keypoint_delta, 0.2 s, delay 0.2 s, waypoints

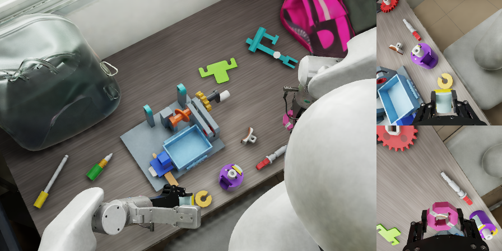R 259 1072 378, 0 100 -2, -9 -2 -100, 49. L -5 1102 183, 65 72 24, 2 30 -95, 25. Camera 1220, 0 95 32, 100 0 0

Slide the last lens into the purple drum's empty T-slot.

R501500500495499458503501544 L512518498530446559522462509
